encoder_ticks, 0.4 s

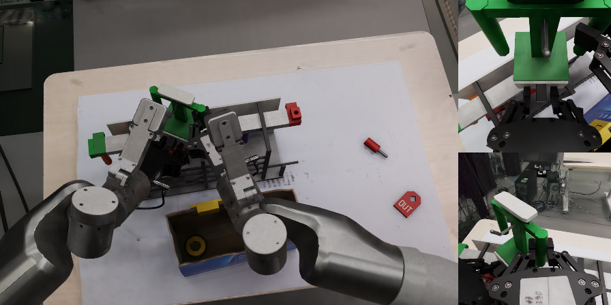R joints 44 32 -65 -117 68 21 -60, 520 -16 295, 93 26 -26, 27 -96 0, 14. L joints -48 39 56 -113 -91 49 44, 501 48 231, 65 -39 -65, -50 -86 1, 26. Camera 175 -16 1030, 35 -5 -93, -13 -99 0
2552,2416,1311,720,2823,2291,1365,14,1500,2495,2683,767,1011,2604,2543,26

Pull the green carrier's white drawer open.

2552,2416,1311,720,2823,2292,1364,0,1489,2501,2700,766,1012,2589,2536,0
